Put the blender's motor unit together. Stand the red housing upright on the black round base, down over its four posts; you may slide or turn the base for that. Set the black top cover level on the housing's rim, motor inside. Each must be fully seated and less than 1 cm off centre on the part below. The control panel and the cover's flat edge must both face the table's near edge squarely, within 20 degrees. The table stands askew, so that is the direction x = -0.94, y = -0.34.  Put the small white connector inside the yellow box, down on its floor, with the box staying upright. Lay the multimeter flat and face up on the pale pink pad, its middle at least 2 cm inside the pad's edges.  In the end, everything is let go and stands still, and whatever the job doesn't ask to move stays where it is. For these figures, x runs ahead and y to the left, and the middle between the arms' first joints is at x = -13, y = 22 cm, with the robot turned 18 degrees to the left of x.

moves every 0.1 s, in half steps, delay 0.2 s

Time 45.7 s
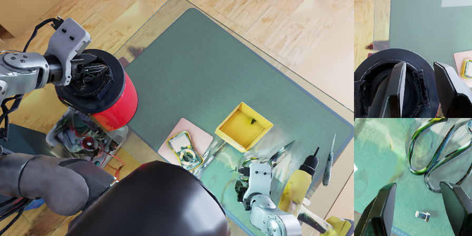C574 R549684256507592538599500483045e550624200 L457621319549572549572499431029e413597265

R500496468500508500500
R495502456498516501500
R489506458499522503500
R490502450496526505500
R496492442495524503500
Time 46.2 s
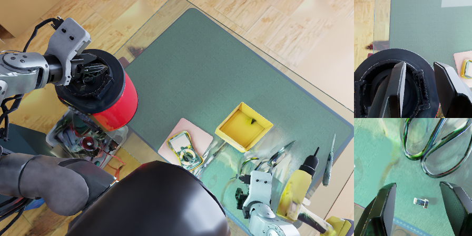C574 R549684250510593536597499477045e549624195 L457621319549572549572499431029e413597265

R497490451495520503500
R498492464498516504500
R498496485501510502500
R500498493
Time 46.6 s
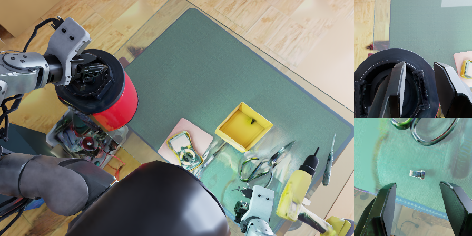C574 R548684240513594531593499464045e547623188 L457621319549572549572499431029e413597265

hold
hold
hold
R498502497
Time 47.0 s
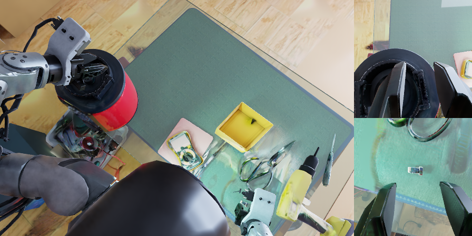C574 R549684239514594531592499461045e546622186 L457621319549572549572499431029e413597265

R498502497
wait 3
R499516503499500503500
R498532508
R504548511
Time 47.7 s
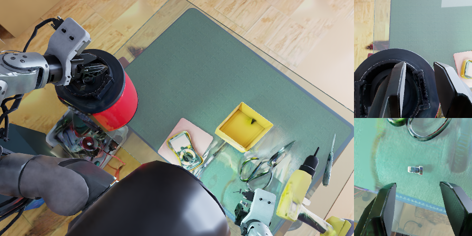C574 R548684239513594531592500461045e546622186 L457621319549572549572499431029e413597265

R510552513
R513546511
R511536507
R509520504
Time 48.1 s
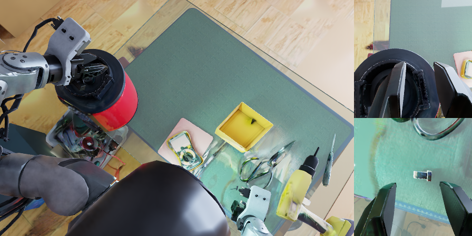C574 R547692241511594531592502460045e545626188 L457621319549572549572499431029e413597265

R506508503
R504504502497498499460
R503504501497498499460
R497504499498498501470
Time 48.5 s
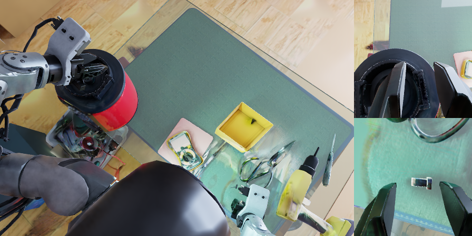C574 R549694242513594531592501460037e544628190 L457621319549572549572499431029e413597265

R498504497498498501481
R496504498498500501481
R498504497498500501481
R498504497
R496504498
R498504497
R498502497
R499484505
R500466512
R500448544503498501490
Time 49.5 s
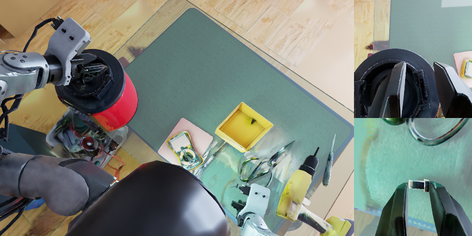C574 R549694242513594531592500461020e545628191 L457621319549572549572499431029e413597265

R505438576506498499490
R499436602
R495438611502500499490
R493438615502502499490e499510614
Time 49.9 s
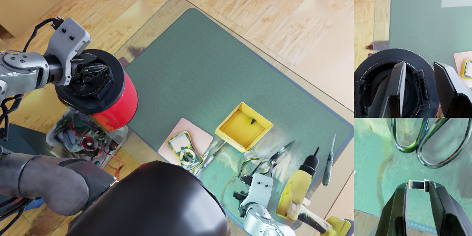C574 R549686251513594532592500462020e547628197 L457621319549572549572499431029e413597265

R495438614502504499490e490500614
R497448610504504500490
R505456608505506497490
R501480594507504496490
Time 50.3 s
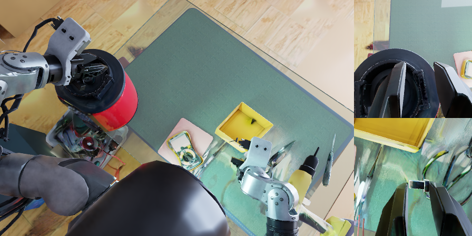C574 R547675273513593535593501462020e547629217 L457621319549572549572499431029e413597265

R498496584508504493490
R501504557508502493490
R502500543508502493490
R505494525506500494490
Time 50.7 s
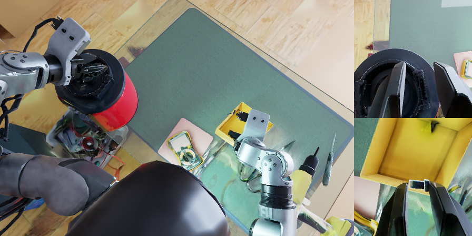C574 R545673289514591538592502461020e544625231 L457621319549572549572499431029e413597265

R502490520505500497490
R503488512
R503486512
R501484513
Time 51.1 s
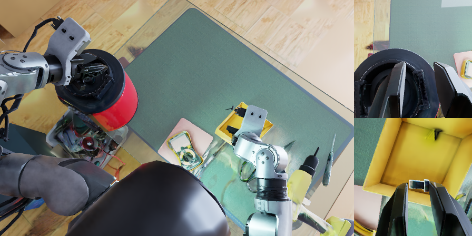C574 R545674292516591539592501460020e543624233 L457621319549572549572499431029e413597265

R501486513
R501488509
R501492506
R500496504
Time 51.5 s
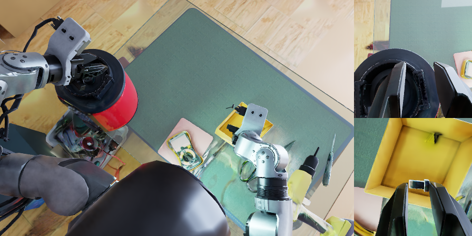C574 R546673293516590540592501460020e543624233 L457621319549572549572499431029e413597265

R499496503
hold
hold
hold
